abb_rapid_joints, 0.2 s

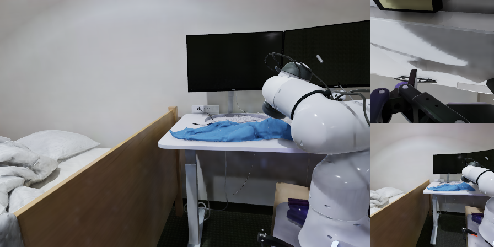R joints -51 75 -69 -79 17 142 62, 799 -205 14, 26 -78 -57, 90 40 -14, 88. Camera -525 116 300, 84 48 -24, 49 -87 -5
MoveAbsJ [-50.9,75.5,-69.2,-78.8,17.2,141.9,62.4], vmax, fine, tool0;
g_MoveTo 88.0;

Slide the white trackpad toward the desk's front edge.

MoveAbsJ [-51.6,74.9,-68.8,-77.3,17.3,140.5,61.9], vmax, fine, tool0;
